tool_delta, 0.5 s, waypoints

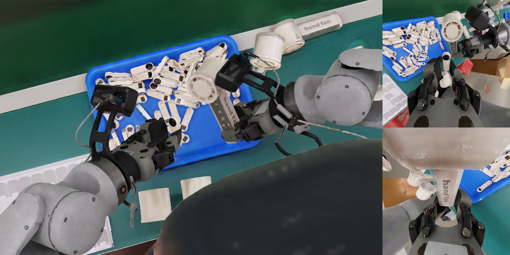R 73 864 143, -66 74 -13, 46 55 70, 39. L -32 771 116, 55 65 52, 82 -54 -19, 15. Camera 1022, 0 99 17, 100 0 0

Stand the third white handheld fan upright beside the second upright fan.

R511469518508506527461 L499510520504494485485
